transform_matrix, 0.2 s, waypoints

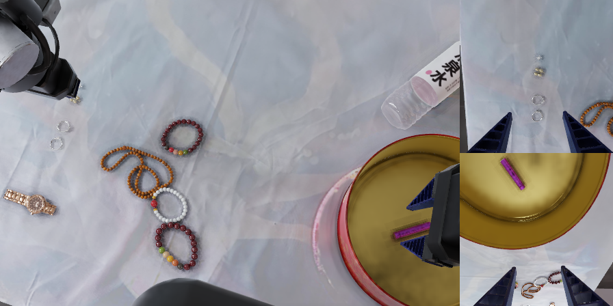R 354 -189 193, -2 26 -97, -100 -8 0, 48. L 413 364 108, 21 1 -98, 6 -100 0, 55. Camera 104 -22 1092, 29 9 -95, 31 -95 0
right matrix: 0.077 -0.997 -0.021 0.354 -0.962 -0.080 0.261 -0.189 -0.262 0.000 -0.965 0.193; gripper: 0.048
left matrix: 0.975 0.062 0.215 0.413 0.061 -0.998 0.011 0.364 0.215 0.003 -0.977 0.108; gripper: 0.055

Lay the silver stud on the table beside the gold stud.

right matrix: 0.078 -0.997 -0.021 0.354 -0.962 -0.080 0.261 -0.189 -0.262 0.000 -0.965 0.193
left matrix: 0.982 0.045 0.182 0.383 0.044 -0.999 0.008 0.367 0.182 0.000 -0.983 0.133; gripper: 0.070
